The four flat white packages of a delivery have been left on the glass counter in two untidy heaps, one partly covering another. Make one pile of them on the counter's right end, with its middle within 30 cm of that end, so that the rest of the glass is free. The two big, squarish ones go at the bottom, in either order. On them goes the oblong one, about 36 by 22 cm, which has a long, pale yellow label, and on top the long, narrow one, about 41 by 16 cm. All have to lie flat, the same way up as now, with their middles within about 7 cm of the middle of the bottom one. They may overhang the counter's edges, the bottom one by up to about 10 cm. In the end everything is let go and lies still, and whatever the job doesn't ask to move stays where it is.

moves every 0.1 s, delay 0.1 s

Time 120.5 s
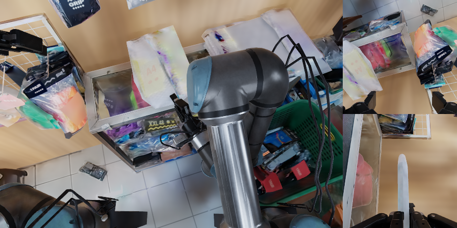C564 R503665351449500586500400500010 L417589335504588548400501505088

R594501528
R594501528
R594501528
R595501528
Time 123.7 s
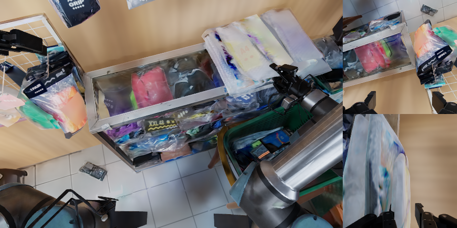C564 R597670382453526585488403523049 L417589335504588548400501505088

R503502485482499490509
R509502475488499493508
R513502468492499496500
R518501464496500498500
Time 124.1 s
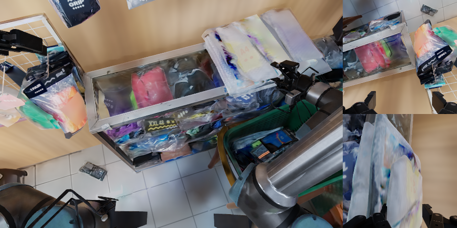C564 R598670379455541580480409535058 L417589335504588548400501505088

R520501462
R518500465
R517500468
R513500475
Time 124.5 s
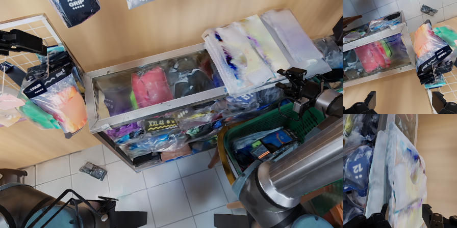C564 R603671370456542579479409537058 L417589335504588548400501505088

R509500481
R506500488
R503499493
R502499497
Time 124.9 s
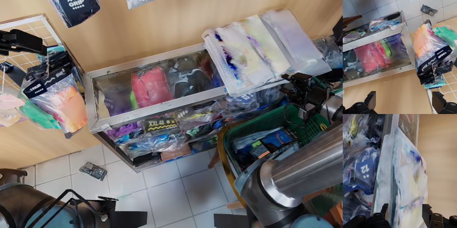C564 R605671365456542579479409537058 L417589335504588548400501505088

hold
hold
hold
hold
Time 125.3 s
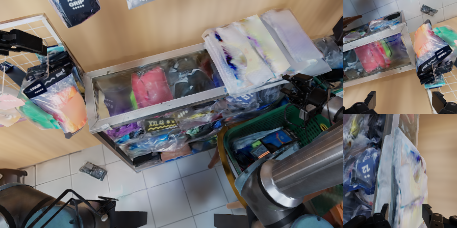C564 R605671365456542579480409537058 L417589335504588548400501505088

R505500500
R510500501
R525500502
R538500503
R553501505502500500500
R564502507503501501500
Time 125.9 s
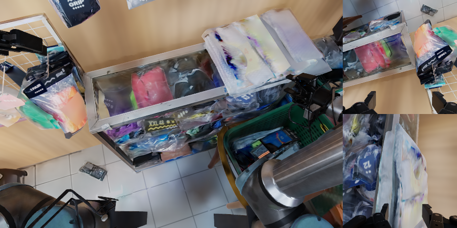C564 R612670366456542579480409537058 L417589335504588548400501505088

R570506511509504503500
R573510513513507506500
R574514516518510508493
R575517517521512509493
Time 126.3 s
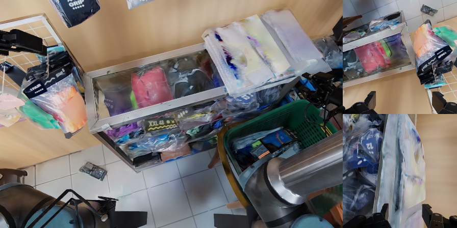C564 R629672369458534584484406530058 L417589335504588548400501505088

R574518518522513509490
R568516517521512509490
R552514512517509507492
R541512509515507506495
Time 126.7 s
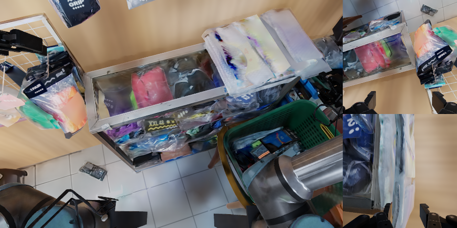C564 R647675374466516593493401514050 L417589335504588548400501505088

R526511505511505505500
R523508505509504504500
R517510503508503504500
R514509503507503503500
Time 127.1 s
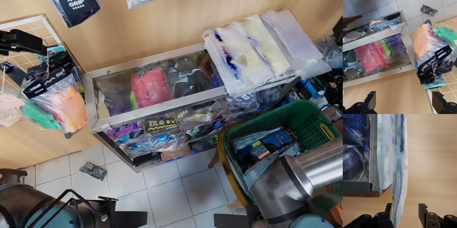C564 R655676376470506595498400505046 L417589335504588548400501505088

R513509502506503503500
R508508502504502502500
R505507501503501501500
R503506501
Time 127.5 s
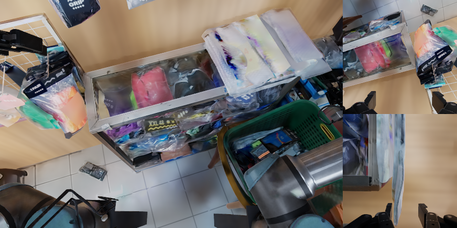C564 R658678376471501596500400501046 L417589335504588548400501505088

R501504500
R501503500
R500502500
hold
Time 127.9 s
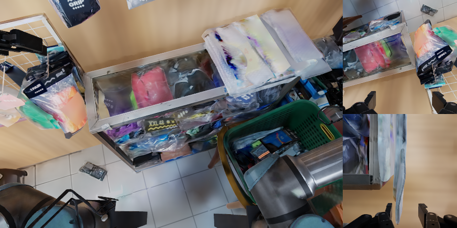C564 R658679376471500596500400500046 L417589335504588548400501505088

hold
hold
hold
hold
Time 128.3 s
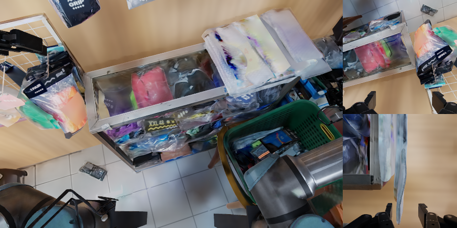C564 R658679376471500596500400500046 L417589335504588548400501505088

R499500502
R499500503
R498500507
R496500512
R494500518
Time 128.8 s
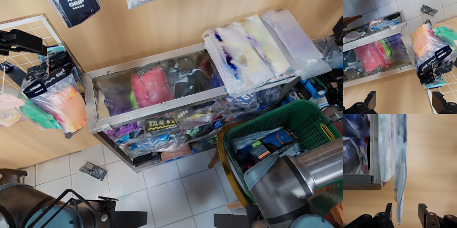C564 R658679377471500596500400500046 L417589335504588548400501505088

R493501523
R492501527
R491501530
R491500528
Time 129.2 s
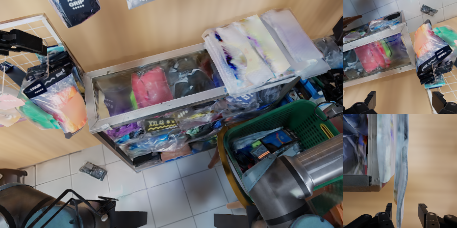C564 R656679383471500596500400500046 L417589335504588548400501505088

R492500525
R494500519500500500460
R495500514500500500460
R497500509500500500460
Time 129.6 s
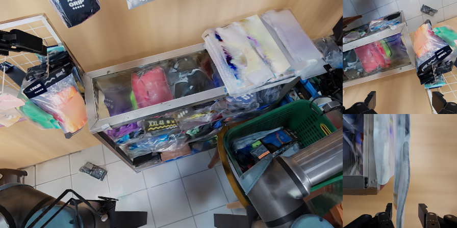C564 R654679388471500596500400500046 L417589335504588548400501505088

R498500506
R499500504500500500461
R499500503500500500475
R499500502500500501489
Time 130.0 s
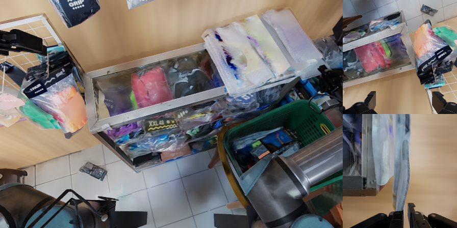C564 R654679389472500596500400500007 L417589335504588548400501505088

R500500500500500500493
R500500500500500500493
R500500499500500500493
hold
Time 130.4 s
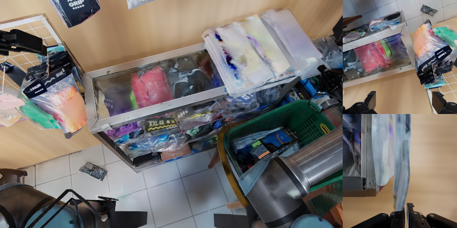C564 R654679390472500596500400500007 L417589335504588548400501505088

R500497499
R500494499
R500484499
R501475499
R502467498
R502463498
R501467498
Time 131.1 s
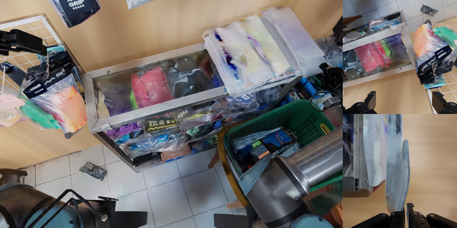C564 R654673389471500596500400500007 L417589335504588548400501505088

R501473499
R501481499
R501488499
R501493499
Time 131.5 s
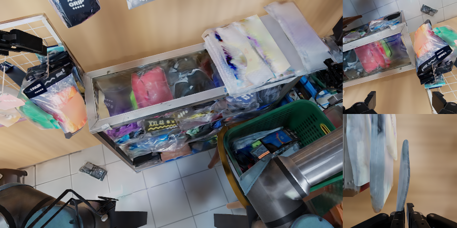C564 R654668389471500596500400500007 L417589335504588548400501505088

R501496500
R501497500
R501498500
hold
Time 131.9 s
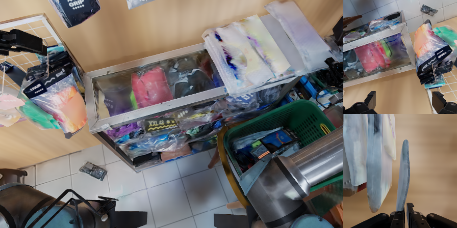C564 R654667389471500596500400500007 L417589335504588548400501505088

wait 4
R485500497
R471499494
R448499489
R430499486
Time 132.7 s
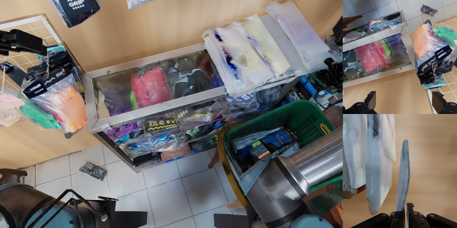C564 R650667388472500596500400500007 L417589335504588548400501505088

R418499483
R411499481
R410500481
R412501481
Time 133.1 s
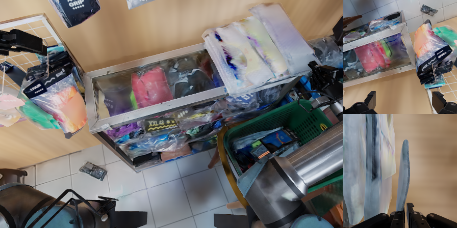C564 R630667384472500596500400500007 L417589335504588548400501505088

R423505483499500500493
R435509485498501500493
R450513488497501499493
R462516490497500499493
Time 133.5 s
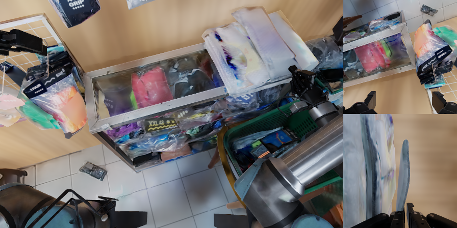C564 R613668380472501596500400501007 L417589335504588548400501505088

R473515493497500499493
R481513495
R488509497
R493506498
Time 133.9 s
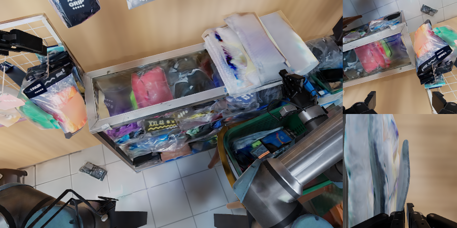C564 R607671378472503596499400503007 L417589335504588548400501505088

R496504499
R497503500
R498502500
R498502500
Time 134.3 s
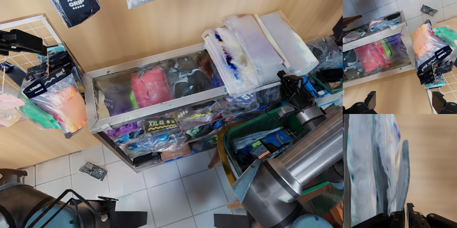C564 R606672378472504596499400503007 L417589335504588548400501505088

hold
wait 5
R501498500497500500514
R501496500495500499514
R500492501490500497529
